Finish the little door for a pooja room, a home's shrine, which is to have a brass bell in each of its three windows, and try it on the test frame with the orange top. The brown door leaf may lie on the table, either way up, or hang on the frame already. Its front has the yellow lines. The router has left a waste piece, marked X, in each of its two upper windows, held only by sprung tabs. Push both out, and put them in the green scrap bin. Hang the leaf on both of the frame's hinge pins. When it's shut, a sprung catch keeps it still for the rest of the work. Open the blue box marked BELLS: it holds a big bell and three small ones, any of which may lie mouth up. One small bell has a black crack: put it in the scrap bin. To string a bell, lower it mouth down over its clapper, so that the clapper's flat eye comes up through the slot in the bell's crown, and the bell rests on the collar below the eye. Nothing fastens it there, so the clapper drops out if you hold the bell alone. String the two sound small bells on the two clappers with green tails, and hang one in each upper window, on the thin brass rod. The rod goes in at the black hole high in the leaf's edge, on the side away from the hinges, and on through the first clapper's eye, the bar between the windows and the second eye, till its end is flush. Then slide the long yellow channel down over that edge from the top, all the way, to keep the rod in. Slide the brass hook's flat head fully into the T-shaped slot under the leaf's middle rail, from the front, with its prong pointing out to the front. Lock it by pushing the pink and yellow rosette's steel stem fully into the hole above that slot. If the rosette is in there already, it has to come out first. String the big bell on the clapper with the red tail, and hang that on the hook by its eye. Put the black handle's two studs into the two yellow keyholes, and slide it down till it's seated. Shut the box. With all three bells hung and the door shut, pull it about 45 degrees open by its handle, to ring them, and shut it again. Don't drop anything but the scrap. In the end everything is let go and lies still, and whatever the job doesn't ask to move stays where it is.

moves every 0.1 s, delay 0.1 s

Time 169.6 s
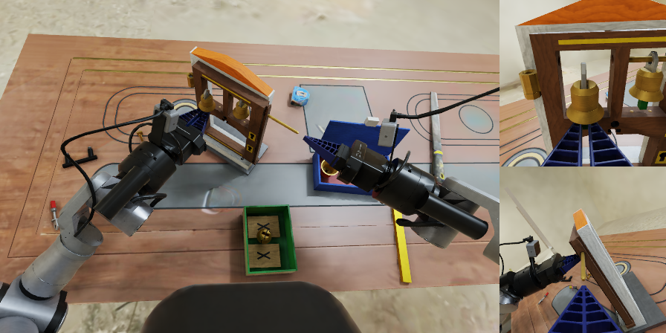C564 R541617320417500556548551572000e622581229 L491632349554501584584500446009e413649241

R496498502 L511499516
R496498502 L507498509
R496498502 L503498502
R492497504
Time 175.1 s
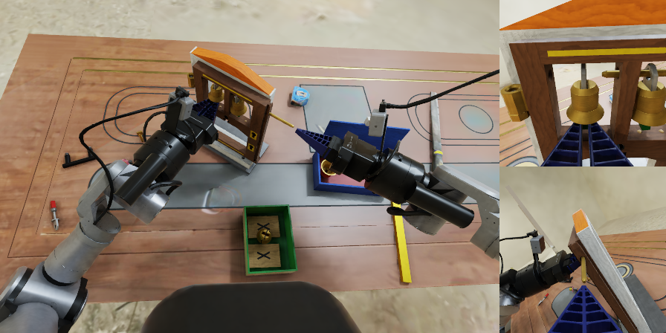C564 R537617325416500554546550573000e622586233 L494631354551503586586500449009e419650245

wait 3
R498499501 L500500499
R497499501 L499500498
R495500503
R492499504
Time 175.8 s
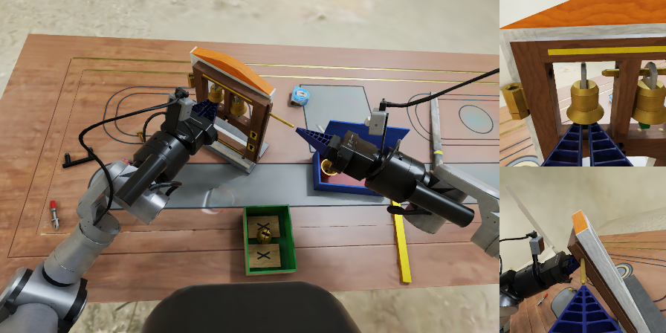C564 R537617325416500554547550573000e622586233 L494632353551503586586500449009e419650245

R492498505
R492498505
R492499505
R493498504
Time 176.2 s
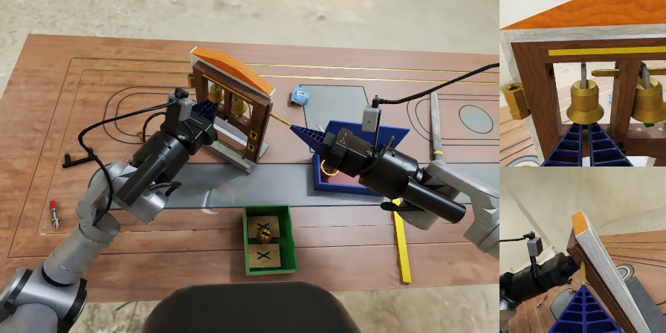C564 R534617327416500554546550573000e622588235 L494631353551503586586500449009e419650245

R495498503
R495498503
R494499504
R494498503
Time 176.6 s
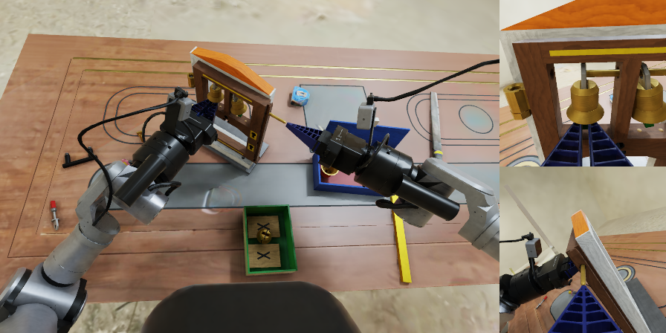C564 R532617328416500553546550573000e622589236 L494631353551503586586500449009e419650245

R497498502
R498498501
hold
hold
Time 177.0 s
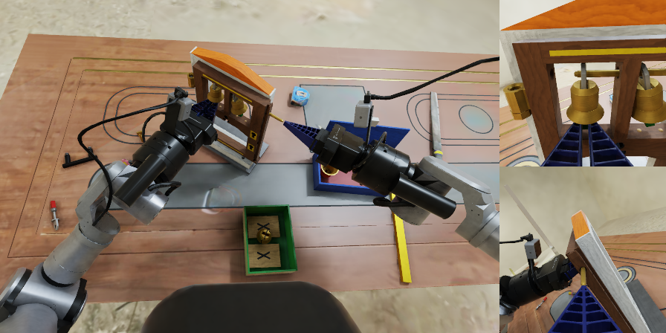C564 R531617329416500554546550573000e621590238 L494631353551503586586500449009e419650245

hold
R496499502
R494499504 L501500500
R493499504
R493500504
R492500504
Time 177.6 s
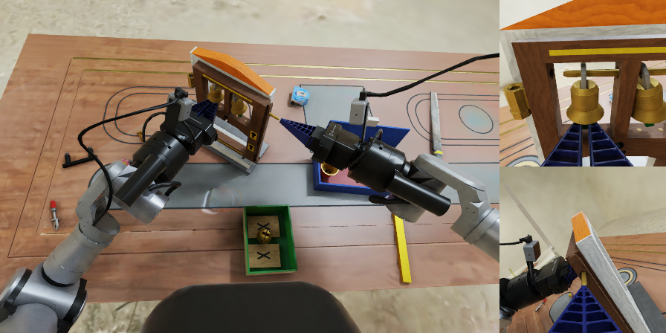C564 R528617330416500553546550573000e621591239 L494631353551503586586500449009e419650245

R492500505
R496500503
R497501502
R495502503
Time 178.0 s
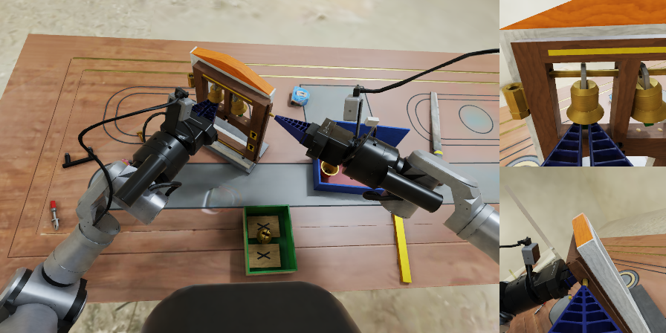C564 R526616331415500553546550573000e620593241 L494631353551503586586500449009e419650245

R495502503
R496502502
R495503503
R496504503
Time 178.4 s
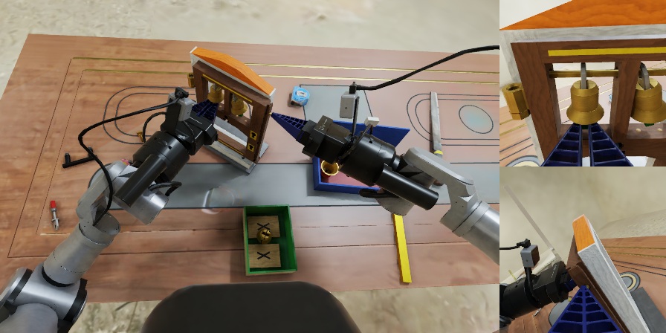C564 R524615333415499553546549574000e620593242 L494631353551503586586500449009e419650245

R498505501
R499505500
R500505499
R500505499
R500505499
R500505499
R500505499
R500505499
R500505499
R500505499
R500505499
R500505499
R500505499
R500505499 L500500500500500500514
R500505499 L500500500500500500509
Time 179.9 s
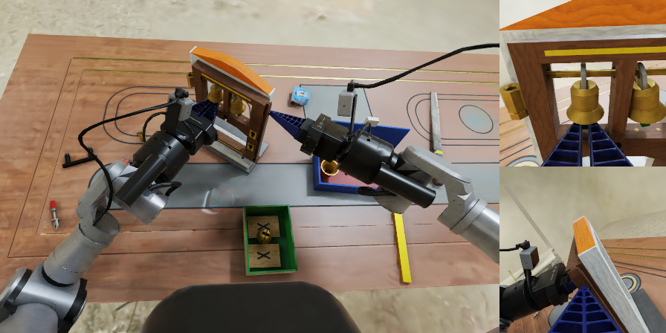C564 R523615333415499553546549574000e619594243 L494631353551503586586500449010e419650245

R500505499 L500500500500500500506
R500505499
R500505499
R500505499
R503505497 L495500491
R506506495 L489499482
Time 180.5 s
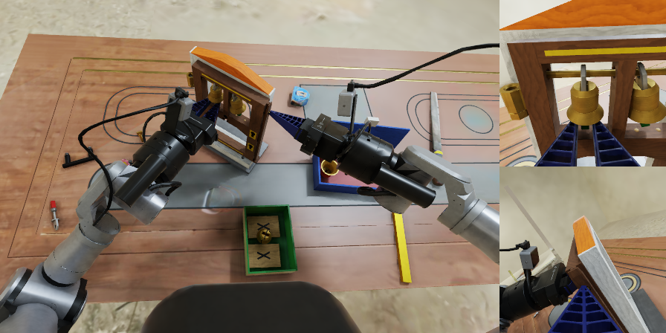C564 R524615333415499553546549574000e619594243 L494631352551503586586500449018e419650244

R508505494 L498500477
R507504493 L510500478501501499500
R505500496 L512500485
R501500498 L510502490
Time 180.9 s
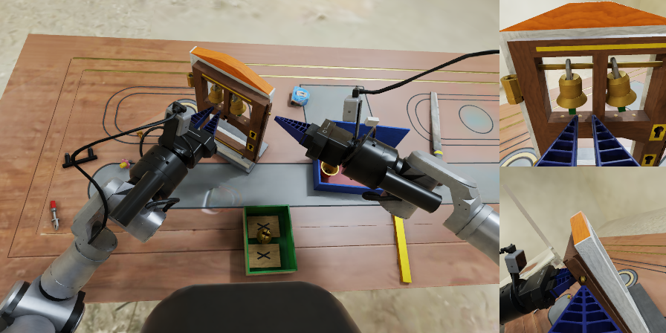C564 R527617331416500554547550573000e620593241 L495631344552502585585500448018e419653239

L512501491
L513502491500501499500
L509501494
L507501495
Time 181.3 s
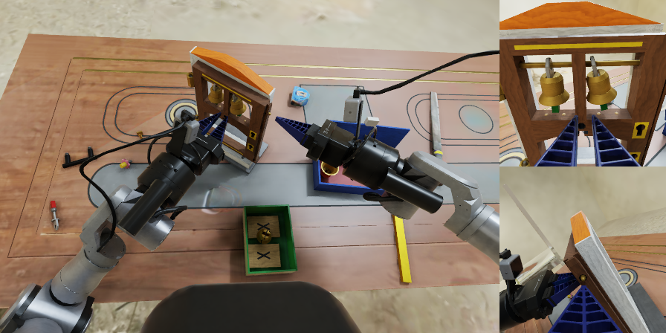C564 R527617331416500554547550573000e620593240 L499631341553501585585500447018e422656237

L506501495501500500500
L506502495
L507501495
L507500496500501499500
